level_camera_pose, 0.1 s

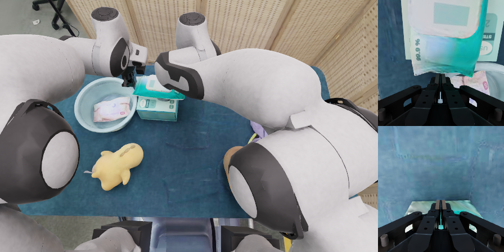R -5 720 444, -4 100 -4, -7 -4 -100, 1. L -232 717 473, -4 100 1, -6 1 -100, 1. Camera 853, 0 93 37, 100 0 0
R499680361496600496493496400001 L442679368496600501494501400001

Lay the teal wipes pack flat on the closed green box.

R492680363495600500493499400000 L449680366502600500492500400000
